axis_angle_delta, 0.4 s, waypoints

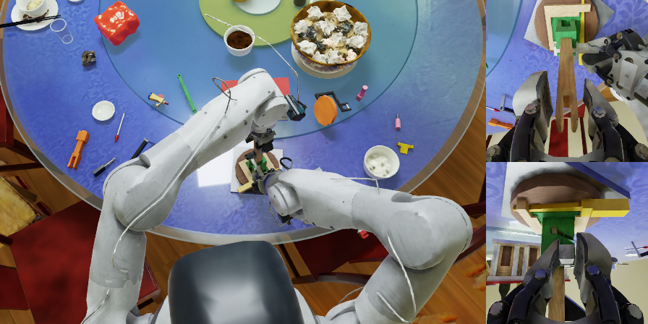R 414 -63 91, 44 26 -86, -49 87 1, 15. L 463 -54 210, 0 -2 -100, -87 -49 1, 34. Camera 58 -22 1139, 36 1 -93, 1 -100 -1

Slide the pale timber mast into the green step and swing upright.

right position: 0.0 0.0 0.0; gripper: 0.0
left position: 0.2 0.1 6.5; rotation: -0.57 -0.63 0.53 12.3; gripper: 3.5
